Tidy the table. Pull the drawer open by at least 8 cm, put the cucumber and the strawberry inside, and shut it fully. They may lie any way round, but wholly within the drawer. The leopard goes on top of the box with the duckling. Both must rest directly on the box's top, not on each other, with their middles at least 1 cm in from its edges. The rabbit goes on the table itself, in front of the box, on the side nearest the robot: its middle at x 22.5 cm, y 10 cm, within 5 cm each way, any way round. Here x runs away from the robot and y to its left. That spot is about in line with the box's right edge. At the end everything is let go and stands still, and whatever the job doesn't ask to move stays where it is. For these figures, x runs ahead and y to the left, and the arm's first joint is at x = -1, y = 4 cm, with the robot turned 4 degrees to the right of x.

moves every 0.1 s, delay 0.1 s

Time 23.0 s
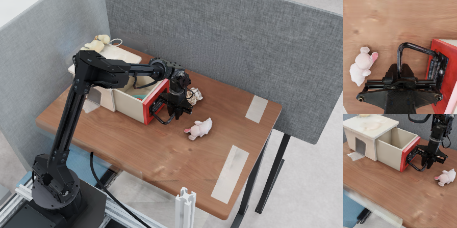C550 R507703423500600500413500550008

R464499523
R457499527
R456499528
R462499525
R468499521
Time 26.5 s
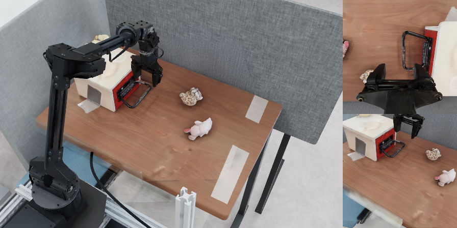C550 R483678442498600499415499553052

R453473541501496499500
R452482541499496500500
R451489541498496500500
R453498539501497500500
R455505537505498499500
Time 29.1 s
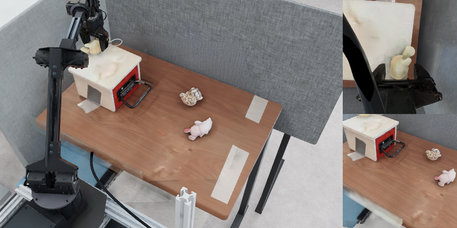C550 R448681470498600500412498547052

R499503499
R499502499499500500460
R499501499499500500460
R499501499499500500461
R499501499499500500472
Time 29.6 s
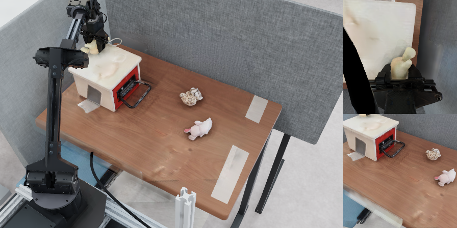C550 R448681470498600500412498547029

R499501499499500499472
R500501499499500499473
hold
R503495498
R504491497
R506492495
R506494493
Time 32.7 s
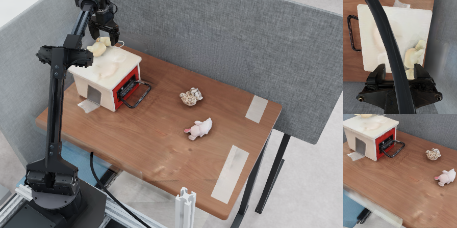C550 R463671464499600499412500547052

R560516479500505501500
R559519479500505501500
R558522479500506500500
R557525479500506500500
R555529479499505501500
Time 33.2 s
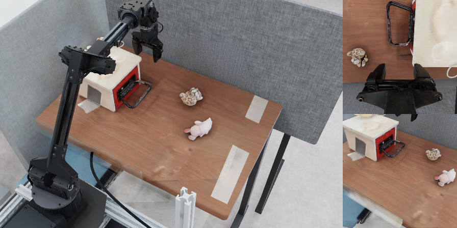C550 R493678455500600502415499553052

R555533480499505502500
R551536482499504502500
R547535484499504501500
R531530489500503501500
R517526493
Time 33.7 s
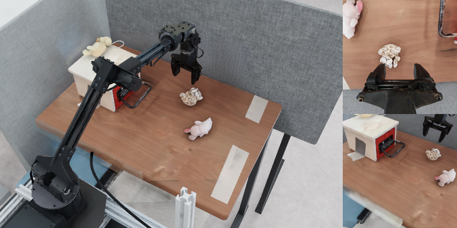C550 R517693446499600499419500558052

R507515497
R501507501
R499504502
R499503502
R498504502
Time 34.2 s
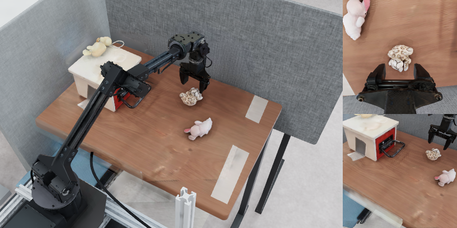C550 R520695445499600499419500559052

R498504502
R498503502
R498502501
hold
hold
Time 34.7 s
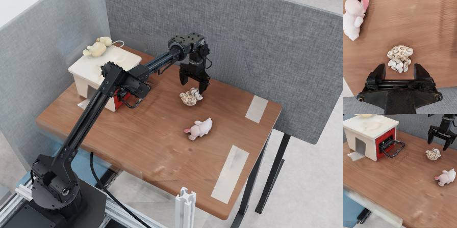C550 R520696445499600500419499559052

hold
R500509500
R500518498
R499523497
R497525497
R498520498
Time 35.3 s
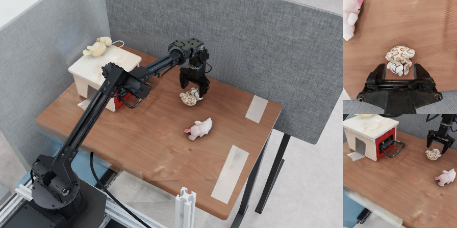C550 R520703445500600501419499559052

R498516498
R498510498
R498504498
R499503499499500500460
R499502500499500500460
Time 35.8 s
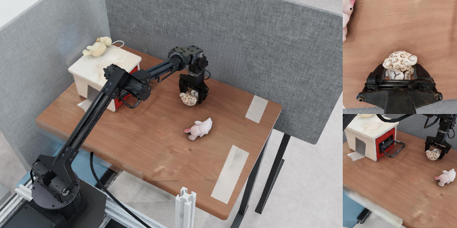C550 R520707445500600501419499559046

R499501499499500500462
R500501498499500500466
R500502499499500500467
R499501499500500500467
R499488500
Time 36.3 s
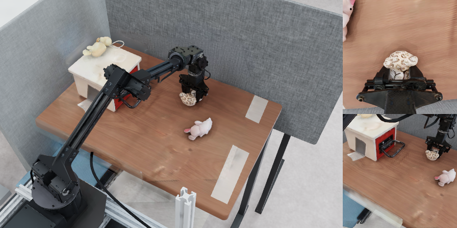C550 R520707445500600501419499559034

R498474500
R484462505
R470455510
R457451514
R448451517
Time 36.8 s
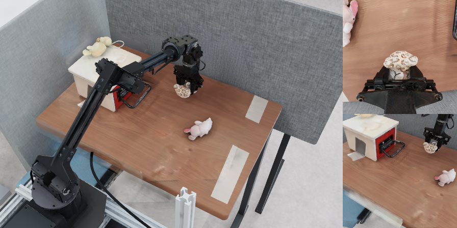C550 R511695447499600500420499560034

R445453517
R445455517
R444458517
R443461516
R447466515
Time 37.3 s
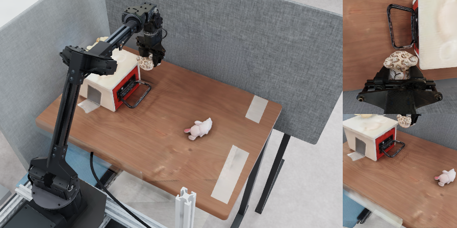C550 R484677455498600498420499560034

R450470515
R464481510
R475491506
R488495502
R496494500
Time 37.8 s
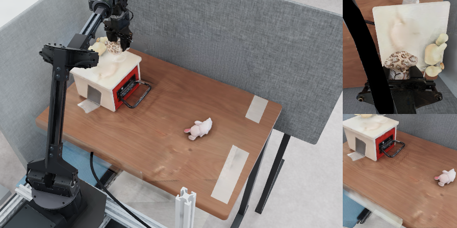C550 R466671460498600499418499557034

R500494499
R501494499
R501494499
R500495499
R500495499
R501496499
R501497500
hold
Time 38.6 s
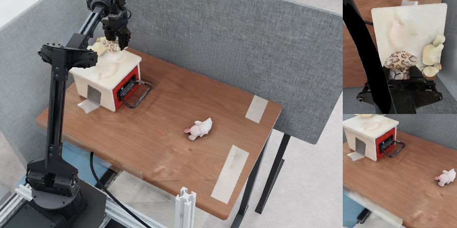C550 R466670460498600499418499558034

hold
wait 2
R499511499
R500521499
R500525500
R500526501
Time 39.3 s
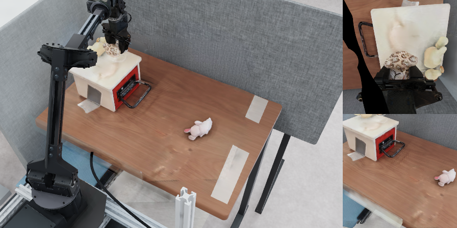C550 R466674459499600499418499558034

R500523500
R500520500
R500513501
R500508501
R500506501
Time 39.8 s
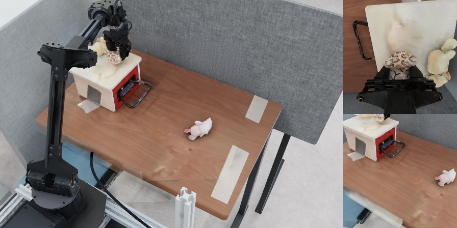C550 R466679459499600500418499558033

R500506501
R500506501
R500505500
R500504500
R500502500
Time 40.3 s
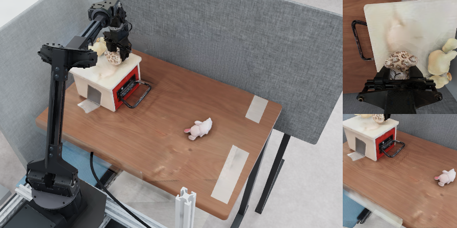C550 R466680460499600500418499558033

hold
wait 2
R500500500500500500521
R500500500500500500521
R500500500500500500517
hold
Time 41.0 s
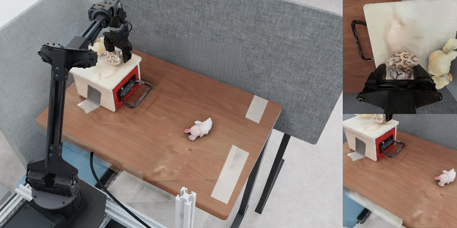C550 R466680460499600500418499558052

R500485500
R500471500
R501466498
R504467496500501500500
R518480484500504500500
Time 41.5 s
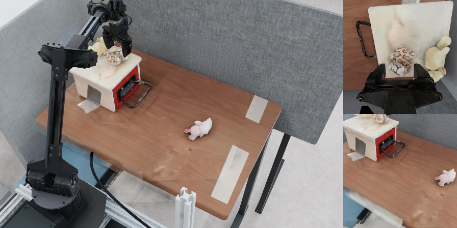C550 R466673459498600498418500558052

R530490474500506500500
R545501463500509500500
R552508460501511500500
R552511457501513500500
R552513458501514499500
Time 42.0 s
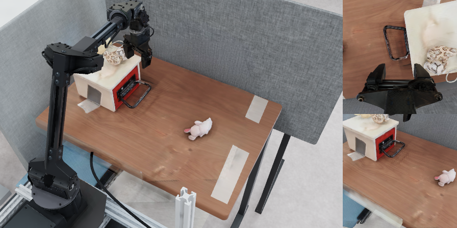C550 R486676444498600498429500570052

R551516458501514499500
R550519459501513500500
R549522458500513500500
R549525459500513500500
R543528463500511500500
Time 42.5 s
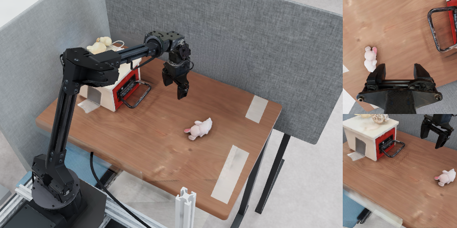C550 R509684427500600501444500583052

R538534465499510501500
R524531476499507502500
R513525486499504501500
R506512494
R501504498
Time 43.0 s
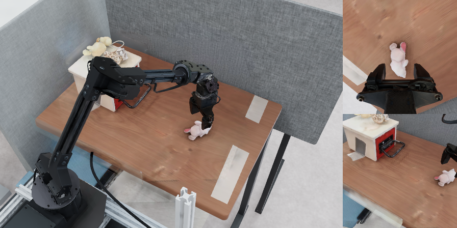C550 R524697414500600500457500590052

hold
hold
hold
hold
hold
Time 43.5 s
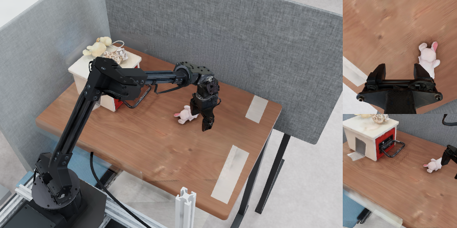C550 R524698414500600500457500590052

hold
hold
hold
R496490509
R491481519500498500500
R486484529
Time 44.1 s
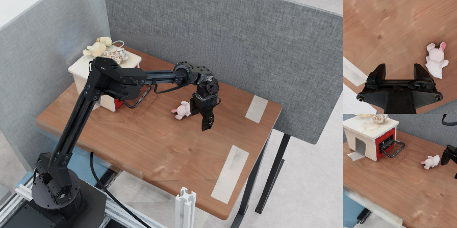C550 R523696416499600499456500590052

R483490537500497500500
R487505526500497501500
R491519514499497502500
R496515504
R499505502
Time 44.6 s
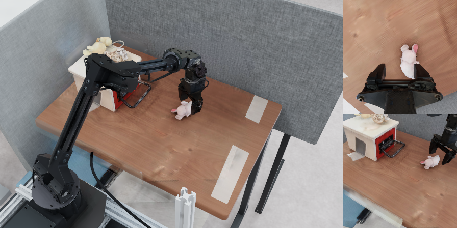C550 R516698427498600498450501587052

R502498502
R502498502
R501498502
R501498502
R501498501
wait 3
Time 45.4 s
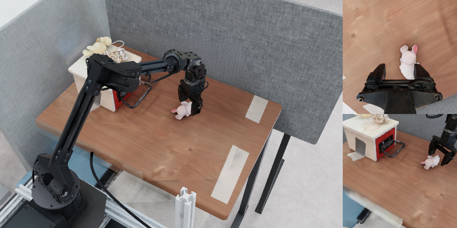C550 R517698428498600499450500587052

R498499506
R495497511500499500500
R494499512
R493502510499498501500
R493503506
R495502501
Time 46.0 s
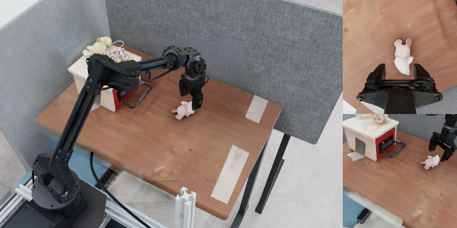C550 R517697432501600501450499587052

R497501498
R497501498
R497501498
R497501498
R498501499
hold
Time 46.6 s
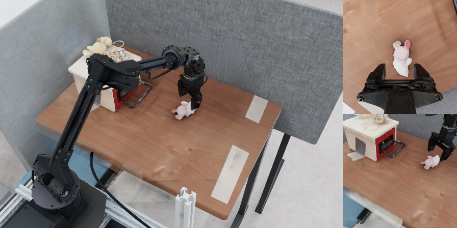C550 R516697432500600500450500587052

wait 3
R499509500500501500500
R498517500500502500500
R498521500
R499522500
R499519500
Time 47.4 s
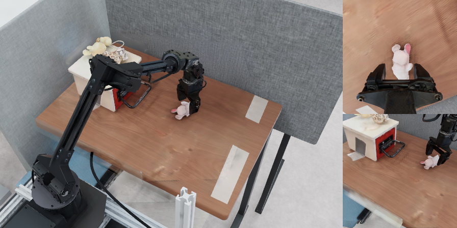C550 R516704432499600499451500587052

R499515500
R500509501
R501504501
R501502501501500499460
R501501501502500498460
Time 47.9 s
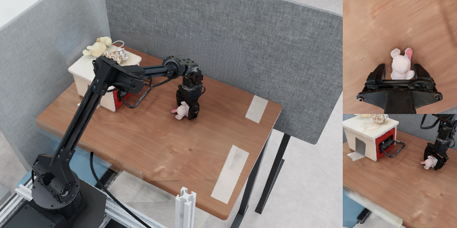C550 R515707431498600498451501587039

R501501501502500498462
R500501500500500500465
R500500500500500500466
R500500500500500500466
R499487500
R499474500
R484471493
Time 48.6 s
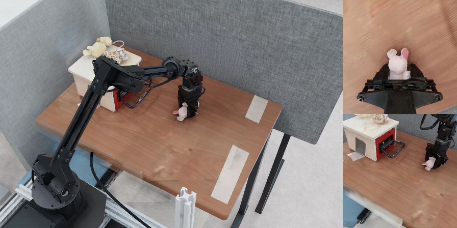C550 R515706431498600498451501587035

R470467488
R454473483
R445479481
R441486479
R440490479502499498490
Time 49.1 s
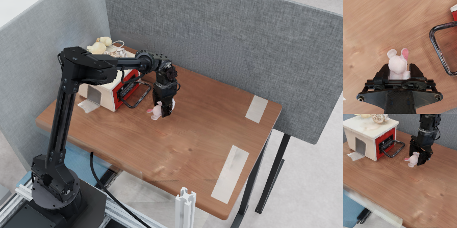C550 R495697422497600497453502588035

R440496479
R441500479502497499490
R446508481501497499490
R451514483
R469518489501497500490
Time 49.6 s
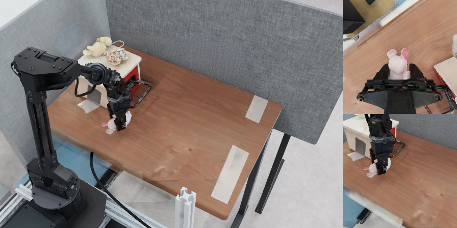C550 R466699411499600497454502589035

R485519495
R495517499
R498516498
R499509499
R499504499
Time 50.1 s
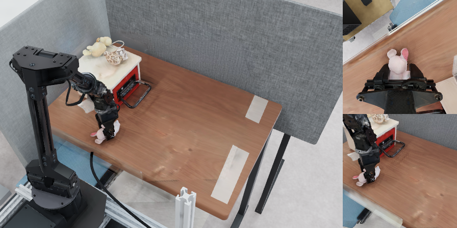C550 R460707410499600500451500587035

hold
hold
R500501500500500500519
R500501500500500500519
R500488499500500500516
R500476499
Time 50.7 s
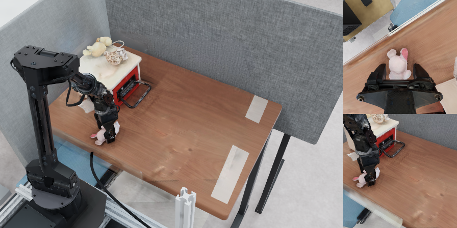C550 R460707410499600500451500587052

R497465498
R493458499
R483458497
R475459495
R478471495502498499500
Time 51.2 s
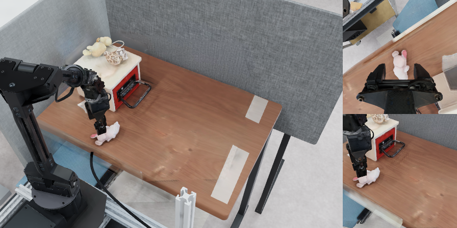C550 R454691407498600497453502588052

R484482495
R492490497
R497495498
R500497498
R501497498
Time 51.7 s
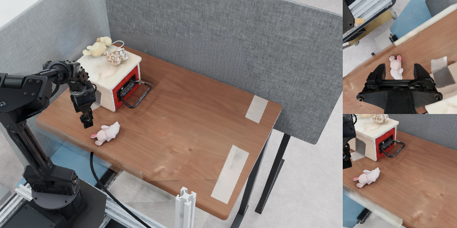C550 R449685406499600500452499588052

R501498498
R500497498
R500498499
hold
hold
hold
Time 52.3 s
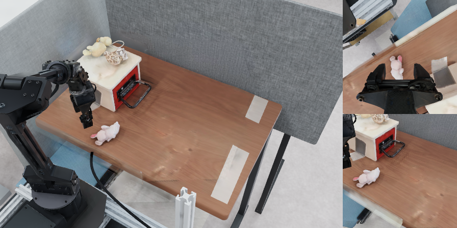C550 R449685406499600499452500588052

hold
hold
hold
hold
hold
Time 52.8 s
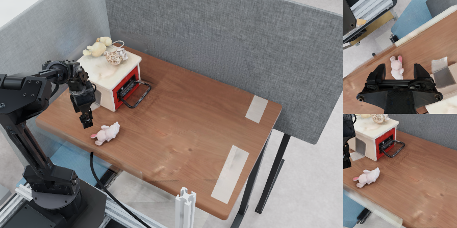C550 R449685406499600499452500588052

hold
hold
hold
hold
hold
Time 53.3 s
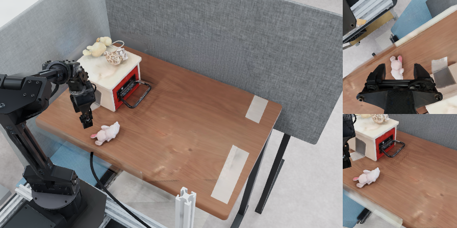C550 R449685406499600499452500588052

done
